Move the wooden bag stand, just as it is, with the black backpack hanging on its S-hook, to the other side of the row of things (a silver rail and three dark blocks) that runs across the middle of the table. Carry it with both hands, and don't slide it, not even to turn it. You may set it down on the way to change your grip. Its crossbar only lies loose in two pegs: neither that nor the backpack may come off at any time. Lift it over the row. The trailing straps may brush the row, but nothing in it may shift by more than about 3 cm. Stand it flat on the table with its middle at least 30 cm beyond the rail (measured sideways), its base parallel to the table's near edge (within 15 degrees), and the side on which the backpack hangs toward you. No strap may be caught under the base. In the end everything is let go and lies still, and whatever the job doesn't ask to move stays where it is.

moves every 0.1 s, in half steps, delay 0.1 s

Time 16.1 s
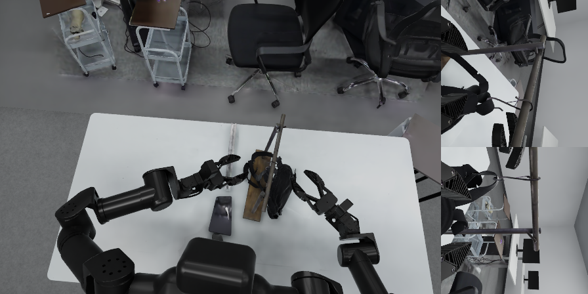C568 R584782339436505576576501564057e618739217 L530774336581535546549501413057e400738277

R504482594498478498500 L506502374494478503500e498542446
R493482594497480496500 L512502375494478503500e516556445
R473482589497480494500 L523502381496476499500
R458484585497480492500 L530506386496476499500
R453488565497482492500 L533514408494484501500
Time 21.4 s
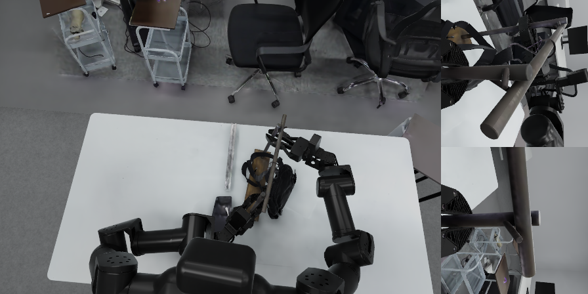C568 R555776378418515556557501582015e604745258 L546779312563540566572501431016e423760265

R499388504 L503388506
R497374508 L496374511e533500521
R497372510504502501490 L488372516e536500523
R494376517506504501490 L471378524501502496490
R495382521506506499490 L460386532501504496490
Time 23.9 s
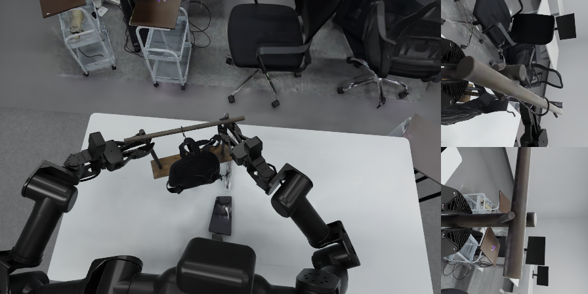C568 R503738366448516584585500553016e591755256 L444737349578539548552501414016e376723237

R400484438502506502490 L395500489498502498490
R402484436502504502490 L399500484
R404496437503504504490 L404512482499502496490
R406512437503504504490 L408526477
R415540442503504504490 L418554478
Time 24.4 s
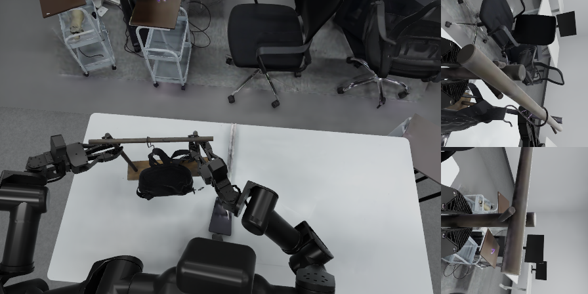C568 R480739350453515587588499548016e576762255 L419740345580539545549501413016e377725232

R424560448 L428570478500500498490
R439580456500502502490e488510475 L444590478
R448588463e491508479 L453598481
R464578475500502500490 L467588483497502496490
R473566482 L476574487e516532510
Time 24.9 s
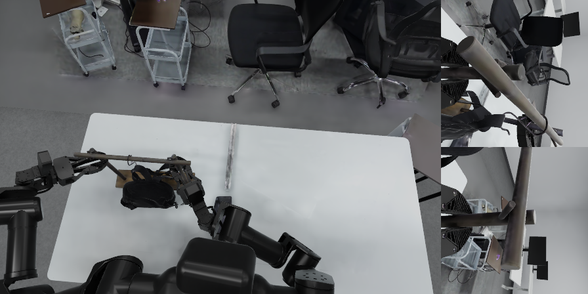C568 R465760339454515587588500547016e570766248 L405761340580540545548501412016e379730230

R487534494 L489540496e513526508
R496514501 L498518498
R501494506
R501492506e502496514
R503490506e502496514 L504496501
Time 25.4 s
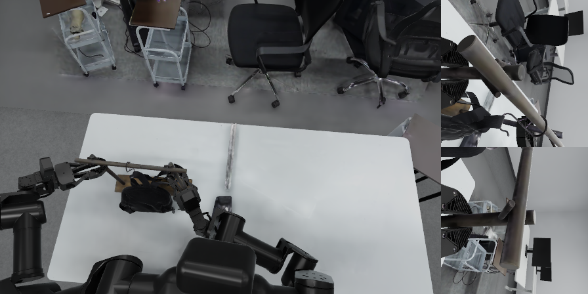C568 R463766338454516587588501547016e569766246 L403767339580540544548500412016e381733231

R503488508 L506496501
R503488508 L506496499
R503488508 L504496499
R503490506 L504498499
R503492504
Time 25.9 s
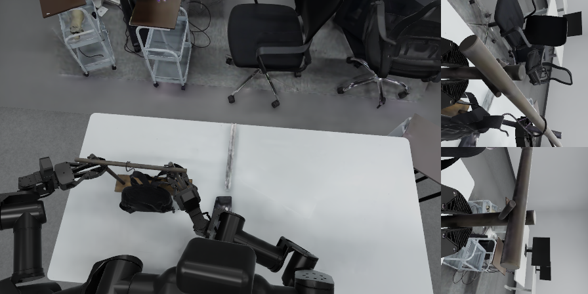C568 R463765338454515588589500546016e570766247 L403766340581539545549500413016e381733231

R503494504
R500496502
R500496502
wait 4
R499508508 L501512504
R500518516 L500522512
R500528530 L500532528
R500532540 L500534540498500500490
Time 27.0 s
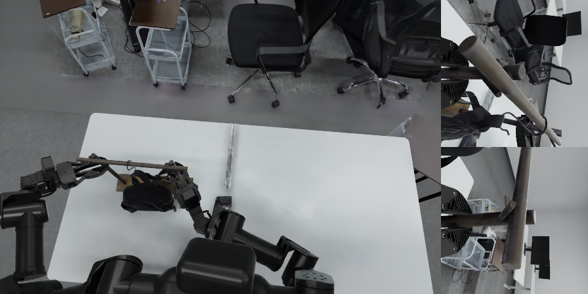C568 R464768342455515588589500546016e569766249 L403770342581538544548500412016e382734235

R501532546498502500490 L501532546
R501530546e492490531 L501530548
R500526542e497488533 L500526544498500502490
R499522536 L500520538
R498520525 L500518526
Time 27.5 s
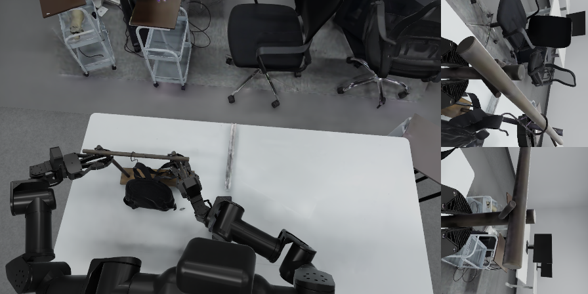C568 R464775352456515588589501545016e568764253 L403777352581540544548499412016e384737245

R498518514 L499516520
R499518506 L499514510
R498516500e506494513 L499512504
R495518497e506492515 L496514503
R495518497 L498514502
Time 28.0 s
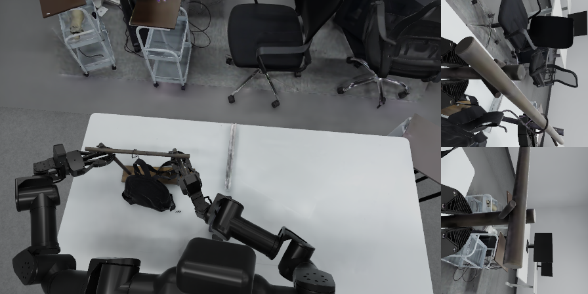C568 R464778355456515589590501544016e567763256 L404780355581540544548499412016e386738250

R497514496 L498510500
R497512494 L498508500
R497510494 L498508500
R497510494 L498506500
R497510494 L498506500
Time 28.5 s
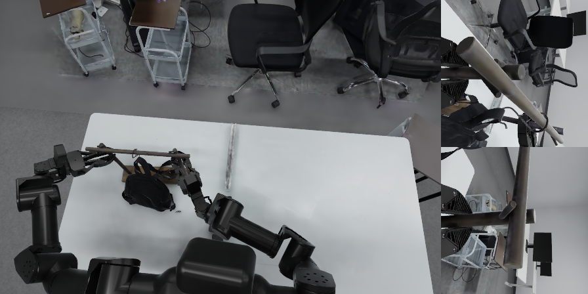C568 R464779355456514589590501544016e567763256 L404781355581539544547500412016e386739251

R497510494 L498508500
R497508494 L498506500
R497506496 L498506500
R497504496 L498506500
R497504496 L498506498
L498506498
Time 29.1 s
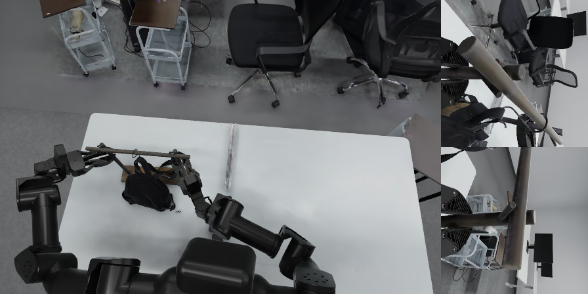C568 R464779355456515588589501545016e567763256 L404781355581539544548500412016e386739251

L498506498
L498506498
R500502498500500500514 L498504498498498500514
R500502498500500500514 L498504498498498500514
R500502500500500500513 L500504498498500500512
R507496507500502500506 L500496502502500500506
R507496507 L498496502
R505496505 L498496502
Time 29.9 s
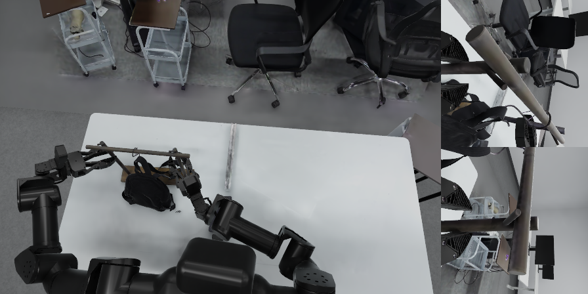C568 R463780354455515588589501546029e567763256 L404782355581540544548499412029e387739251

R505496505
R503498504
R504498497500500500518 L496496499500500498518
R507498491500500500518 L491494495500500500518
R516496471500500500524 L472486486500500500524
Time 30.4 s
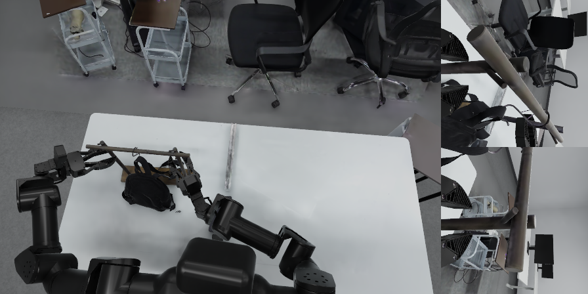C568 R464779354455515588589501545042e569763255 L403781355581539544548499412042e386738251

R523496452500500500516 L456480476500500500516
R531494433500500500515 L439474469500498500515
R533492422498498500509 L432472463500500500509
R530492427498498500516e550498468 L435474467500500502516
R527492437500500500513 L442478474500498502513
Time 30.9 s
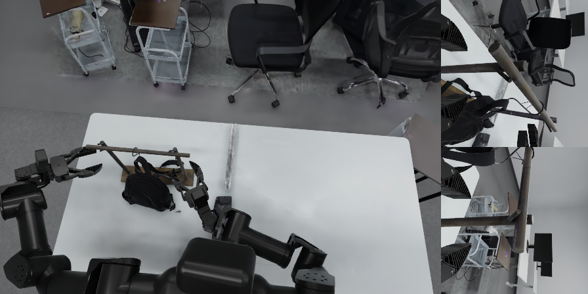C568 R472776339456515588589501545064e578764249 L389774347581539544548499412064e383734249

R514496458500498500519 L463486481498498500519
R506500475498498500514 L480494489498498500514
R503500490498500500509 L493500495500500500509
R501502494 L497500496
R499502496 Le496492501
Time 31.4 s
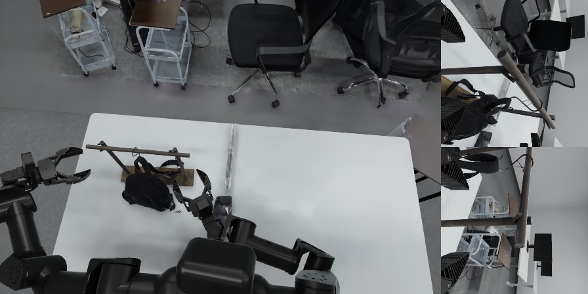C568 R475775334455515588589501545084e583763246 L384772345581539544548499413083e382732249

hold
R500504498 L500506498
R500504498 L500506498
hold
hold
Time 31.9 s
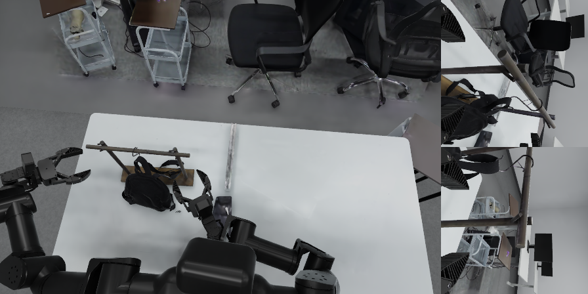C568 R474776334455515588589501545084e583763246 L384772345581539544548499412083e381732249

hold
hold
hold
hold
hold
hold
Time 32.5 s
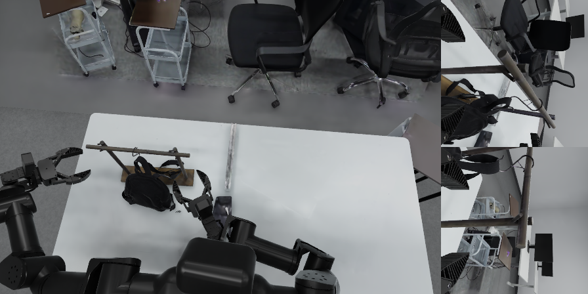C568 R474776334455515588589501545084e583763246 L384772345581539544548499412083e381731249

hold
hold
hold
hold
hold
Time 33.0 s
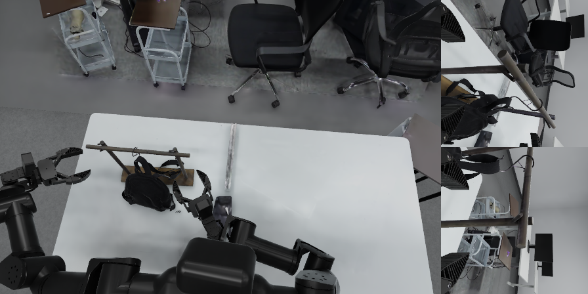C568 R474776334455515588589501545084e583763246 L384772345581539544548499412083e381731249

done
